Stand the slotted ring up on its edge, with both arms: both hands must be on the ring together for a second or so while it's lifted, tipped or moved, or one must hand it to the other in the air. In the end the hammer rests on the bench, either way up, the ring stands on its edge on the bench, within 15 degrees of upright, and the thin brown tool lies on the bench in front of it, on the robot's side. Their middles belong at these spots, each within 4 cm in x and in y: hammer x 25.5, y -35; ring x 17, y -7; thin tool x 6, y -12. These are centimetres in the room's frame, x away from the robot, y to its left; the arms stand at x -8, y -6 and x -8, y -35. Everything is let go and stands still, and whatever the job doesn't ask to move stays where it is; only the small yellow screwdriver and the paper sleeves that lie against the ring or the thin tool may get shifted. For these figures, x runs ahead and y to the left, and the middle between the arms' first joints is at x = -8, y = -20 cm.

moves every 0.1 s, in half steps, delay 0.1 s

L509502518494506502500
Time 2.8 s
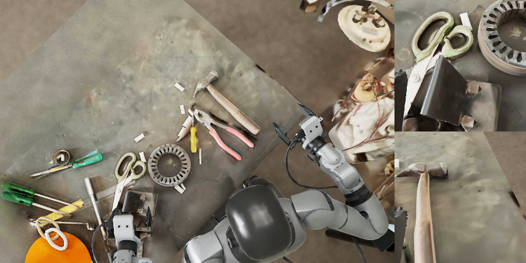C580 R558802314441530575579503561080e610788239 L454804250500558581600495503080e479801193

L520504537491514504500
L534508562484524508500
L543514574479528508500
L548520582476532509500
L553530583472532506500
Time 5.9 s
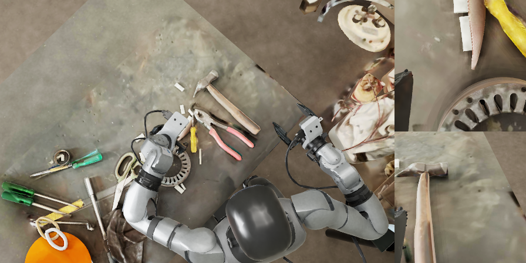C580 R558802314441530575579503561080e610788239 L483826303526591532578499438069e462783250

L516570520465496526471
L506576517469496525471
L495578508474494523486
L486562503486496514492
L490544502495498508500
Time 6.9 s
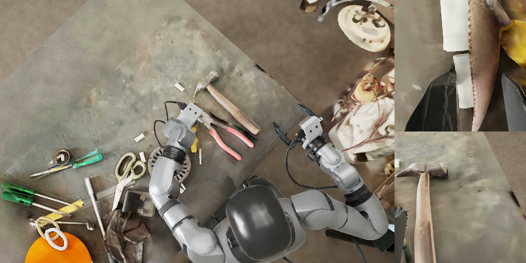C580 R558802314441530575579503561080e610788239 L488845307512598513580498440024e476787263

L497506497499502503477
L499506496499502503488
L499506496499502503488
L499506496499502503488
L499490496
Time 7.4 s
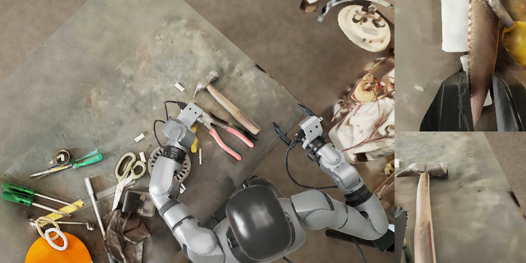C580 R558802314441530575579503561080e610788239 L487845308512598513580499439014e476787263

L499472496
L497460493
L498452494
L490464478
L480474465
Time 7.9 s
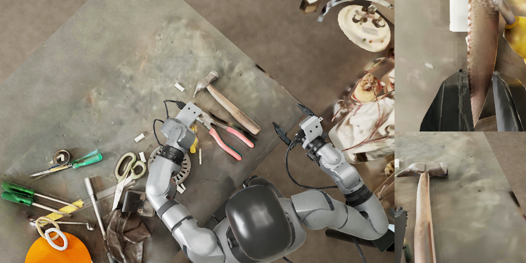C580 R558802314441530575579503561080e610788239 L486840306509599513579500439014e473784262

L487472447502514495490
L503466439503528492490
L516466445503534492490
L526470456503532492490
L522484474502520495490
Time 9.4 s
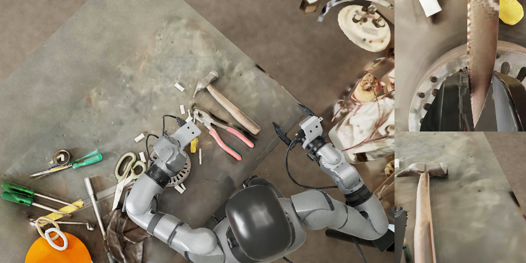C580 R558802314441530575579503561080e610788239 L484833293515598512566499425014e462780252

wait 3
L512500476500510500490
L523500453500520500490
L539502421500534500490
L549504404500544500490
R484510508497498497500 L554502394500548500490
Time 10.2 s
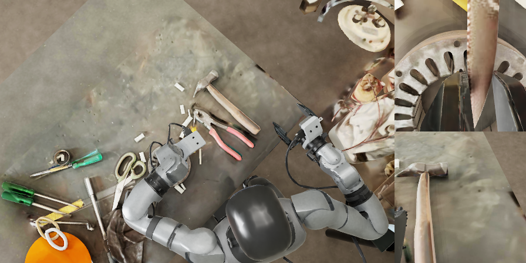C580 R558802314441530575579503561080e610788241 L488832285517598510556499417014e460780248

R467522515493496494500 L555502391500550500490
R446542522488494490494 L554522394500546500490
R436558524484494487494e494512592 L550544395497542499490
R427568528481492484492e481516603 L535560423497526499490
R425576528478492483495 L521564449498514501490
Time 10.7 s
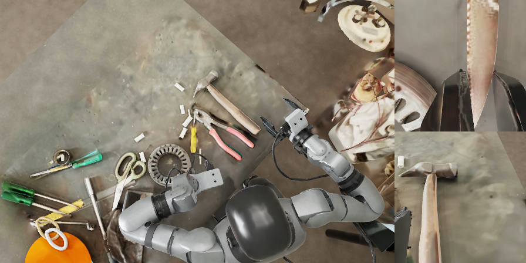C580 R548806319439535572576500565074e608791254 L498836264520598505527499404014e458783241

R423578529477492483493 L513556472498506501490e504514499
R424582526475492479495 L510546477e503506503
R426578526477492479493 L505530479494502500490
R429574527480492480495 L506520476493502498490
R443564524485492482495 L506512481493502498524
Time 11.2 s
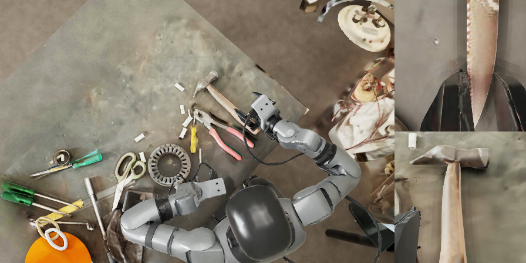C580 R530818326439549562572501570064e597797274 L500844261519598506523502403014e458786240

R457552521487494483500 L506510483495502498524
R477530513494496489500 L504508481493502498519
R489512506498498494500 L504508483493502498500e499496503
R498500505 L501506487
R495494504 L501504491
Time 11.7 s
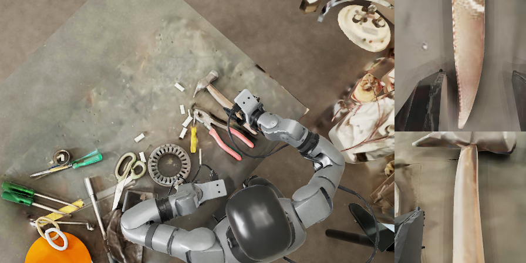C580 R523827329442559556570501571061e588799281 L500845259520598504522500402036e458786240

R495492504 L500502496
R495488504
R495490504
R497492503
R499494503
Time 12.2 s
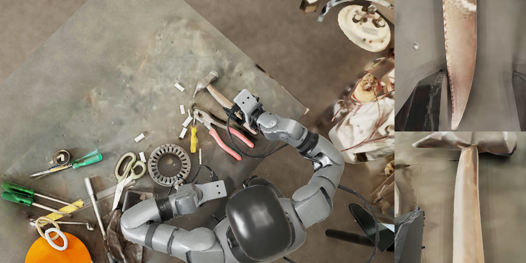C580 R523827329442559556570500572061e588799281 L500845258520598503522499402036e458785240

hold
hold
hold
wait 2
R496510501493500494494 L499482503
R493520503489500487494 L498464505
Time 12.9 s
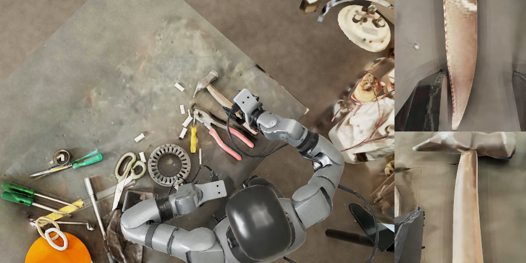C580 R523826330442559556569500572060e587799282 L500845258520598503522499402036e458785240

R491536504478502481488 L490442514502498499505
R490552497470502473491 L484432521502496499505
R489562500467502470486 L472438534501492497508
R491572499466502468491 L465446543500490496506e489436483
R494574500473502474492 L454464554500486496508e490446478
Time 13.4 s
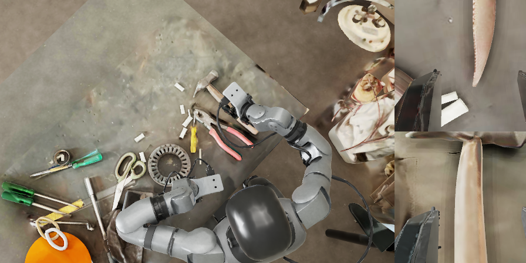C580 R519832332452573548570499571042e578797288 L497833263520598505525499403043e456777240

R496572501480502482500 L451480557500486496505
R498560505489502489500 L447490558500486496507
R497546508496500495500 L441488565503486497505
R496526506 L440486568505484496508
R497512503 L438486568506484498506
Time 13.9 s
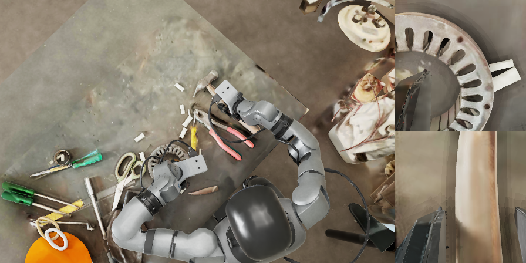C580 R518844333460583540571500570036e570796290 L487829274523597506535498406054e455770237

R496504500500500500464 L436484569506484498508
R496502500500500500464 L437484571506484498505
R497502499502500499474 L444484562504486499506
R497502499500500500474 L451484553504488500500
R497488499500500500474 L468486534504492500500
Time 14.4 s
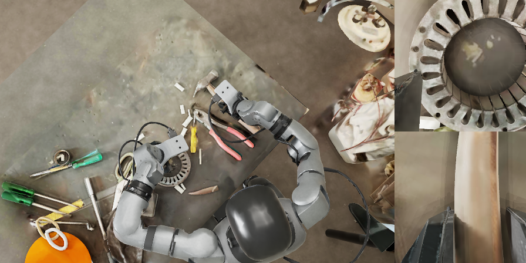C580 R518845333460583540571501571027e570796291 L475828287525596509545497410064e456770240

R497474499 L482490520504496500500e501508504
R504452499 L492490512
R507430502 L494488513507498502500
R538440505504498505490 L495486515507498502500
R570464499502498506490 L496490512
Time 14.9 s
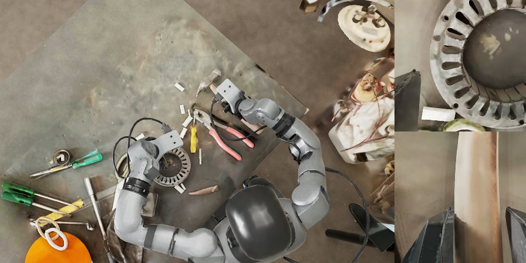C580 R521839333462584539571499570027e572795291 L473827289525596510546497411065e456771241

R576504497 L497492508
R556526496500498506490 L498494507
R516530503504496509490 L500496504
R506528511508498503490
R495514510506500504490
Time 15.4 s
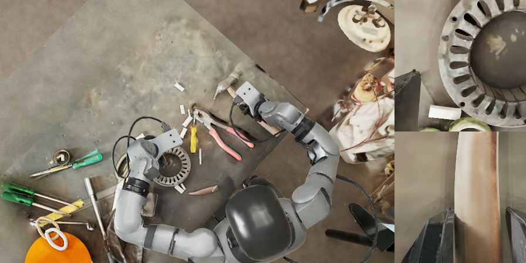C580 R534844331462584538571500571027e583795287 L472826290524596512547499412065e456771241

R497504508
R500500504501500502524
R501500502500500500524
R503502501500500500521
R502502499500502500505
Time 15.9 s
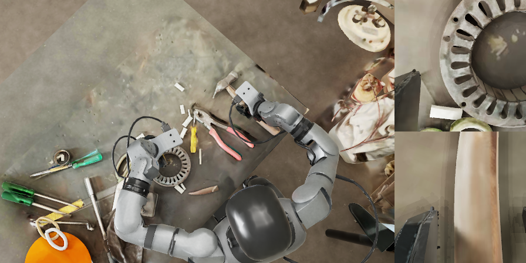C580 R533844332460582540571500571047e583795287 L472826290524596512547499412065e456771241

hold
hold
hold
hold
hold
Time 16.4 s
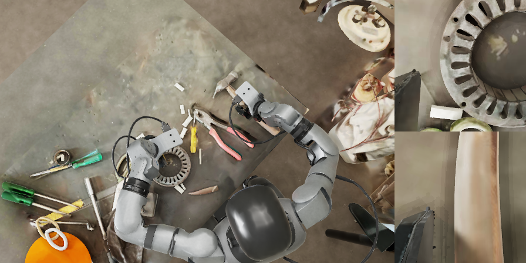C580 R533845332460582540571500571049e584795287 L472826290524596512547499412065e457771242

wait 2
R505474496500498500506 L497516503495500508494
R508448493500498500506 L493530509491500516494
R507420467503494507514 L487556511486500525488
R502406448506488517511 L480574510485498527492
R497412430514480525515 L481576507489498521494
R493422424518476530510 L483574500491496516500
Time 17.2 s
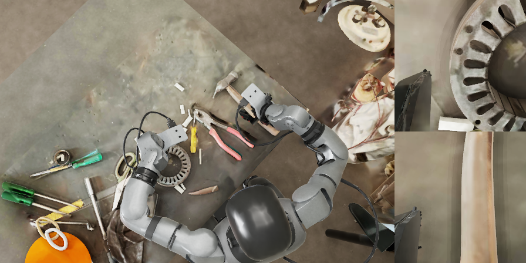C580 R536833327456580541568501573066e590793284 L472835293513599505545499411053e460775249

R489438431518478530511 L483558496495496508500
R483440444515480529507 L492546497
R485458471512488519500 L492526495
R492476490506496511500 L496514495
R496490500 L496508495499502503460
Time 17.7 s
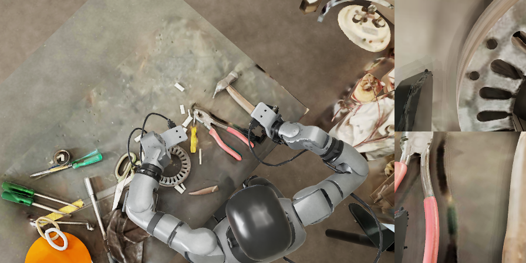C580 R535822314438568541558504581079e601791275 L471844294509600503547499412052e462780252

R500500500 L497508493499502503460
L496506495499502503463
L495506498501500502471
L495506498501500502471
L497504497501500502471
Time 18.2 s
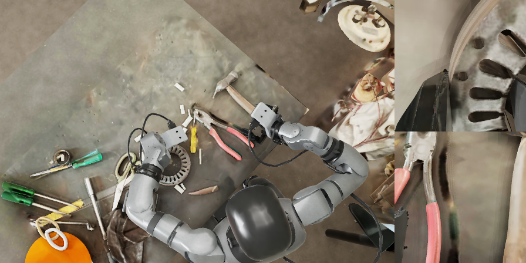C580 R535821314438566541558504581079e601791275 L471845293509600503547498412031e462780252

L504494500
L512482504505500502490
L513462506515500501490
L515446507525500499490
R489498487496494506500 L515434507538502498490
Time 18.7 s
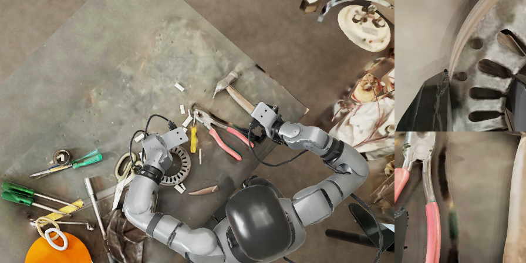C580 R535822315438566541558504581079e601791275 L470842293505600508547505412030e461779249

R476496477493488511500 L517430506544502496490e473490440
R458492462489480521500 L519432504546504498490e475496433
R448490453486474525500 L518428508551504498490
R442490447485472529500 L512424515555504503490
R439490446483472530500 L512426510554504501490
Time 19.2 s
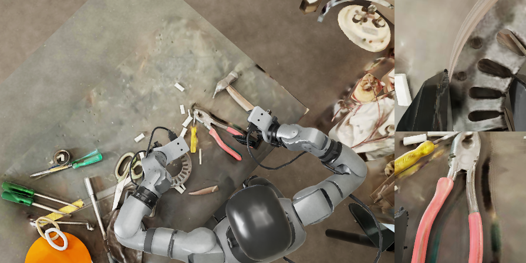C580 R528820308425560528547518586079e600793274 L471832291504593536548530417030e455777236

R437490447483472530500 L517432506551506500490
R441490445483470528500 L517432506553506499490
R441490445483470530500 L519432506556508500490
R440490444483470530500 L519432506556508500490
R441490445483472530500 L522436502556508500490
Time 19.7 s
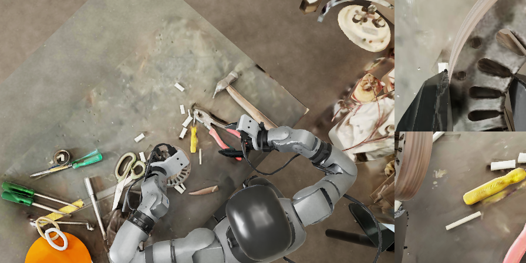C580 R514818296410543503522539589079e595799274 L470823289501577564548556432030e454772222

R443490445485472527500 L522436502558508500490
R452494452488476524500 L522444502551508500490
R460496457490478519500 L522452502545508500490
R477498472493486511500 L521466505530508499490
R488498485498492505500 L516478503516506498490
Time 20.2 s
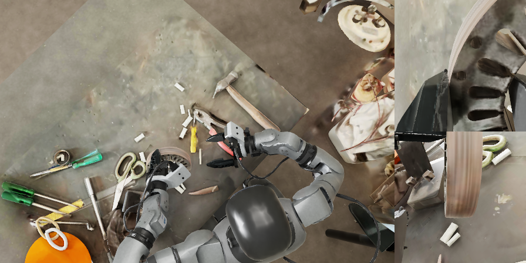C580 R504816287404525485499551586079e589804274 L471815288501553585545575452030e456764214

R497498493 L512484504510504498490
R497498493 L510488505506504498490
R497496493 L508490503
R497498493 L510490503
R497496493 L508490503
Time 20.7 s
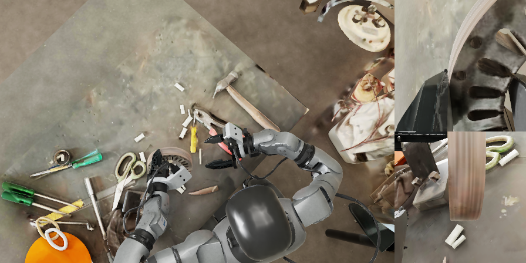C580 R503816286404524483498551586079e588804274 L472814288502550586545577454030e457764213

R498496494 L503492503
R499498496 L503494503
L501496502
hold
hold
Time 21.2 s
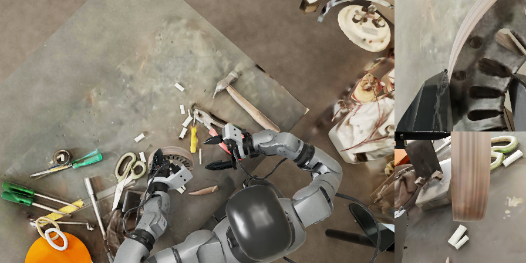C580 R503816285404523482496551586079e588804274 L473813288503549587545577455030e457763213

hold
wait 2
R484504497500500500492
R469506492500500500492
R449512489499500498482
R439520487500500496486
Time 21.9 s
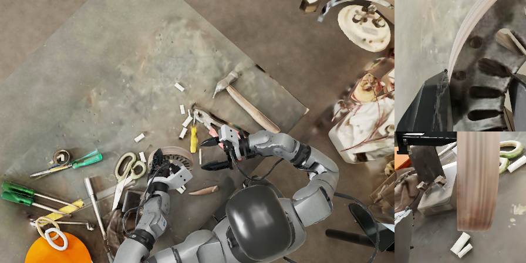C580 R499815284404522482495551586070e585806275 L473813288503549587545577455030e457763213

R441522486500500496483
R451522489500502496490
R474516495500502496460
R489510500501502497460
R499506503500502500462
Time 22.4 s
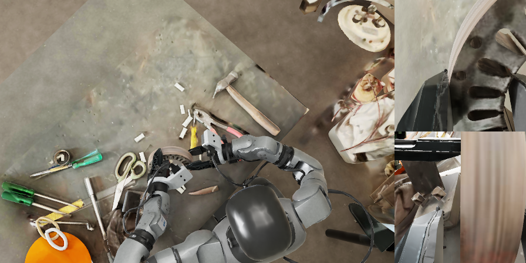C580 R489818282405524482496550586034e576809276 L473813288503549587545577455030e457763213

R499500496498498501472
R499502496498498501472
R500502496500498500472
L500500500503498501490
R500502496504500500490 L502500499504500500490
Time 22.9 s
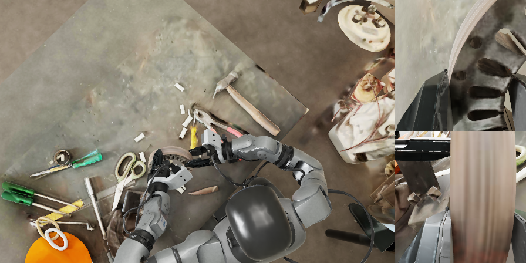C580 R489818282404524483497550586029e576809276 L473813288503549587545577455030e457763213

R500504496509500501490 L503500497511500500490
R502504495515500501490 L503500497515500501490
R504506494520500501490 L504500494522500500490
R504506494524500502490 L505500492526500501490
R503510492529498502490 L507502489530500501490
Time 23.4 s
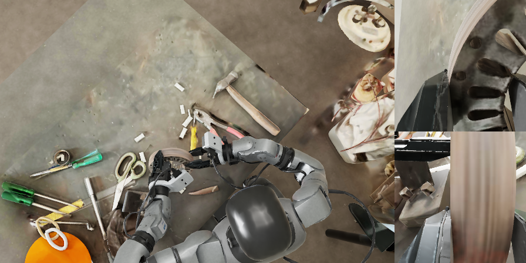C580 R489820282404525485497542591028e577809275 L473814287503541591544581462030e456765213

R503512492533498502490 L507502489533500502490
R505514492533500502490 L508506488535500502490
R505516492533500502490 L508508486535500502490
R505518492530498501490 L508510486533500502490
R503516492531498503490 L506508487533500502490
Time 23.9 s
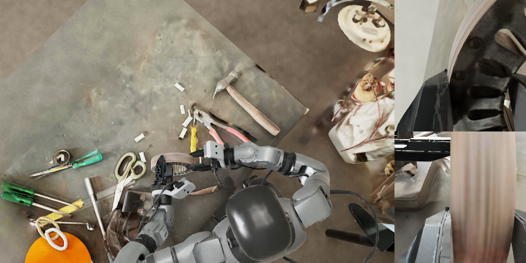C580 R490823281404527491496520598028e579809273 L475816285502519598543588482030e456773213

R503518492527498503490 L506510487529502502490
R502520493522498502490 L504512488524502502490
R502518493518498502490 L503512490517500500490
R502518493513498501490 L503512492513500501490
R502516493508498499490 L503510492508500499490
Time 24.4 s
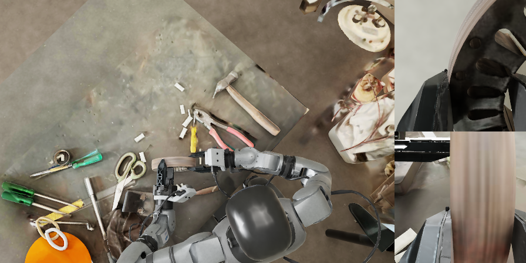C580 R491826281404526495496503600028e580809272 L475819283502501600542591498030e456781213

R502514493 L504510494
R502514493 L504510494
R503516492 L505512496
R504514494 L505512496
R504514494 L505512496
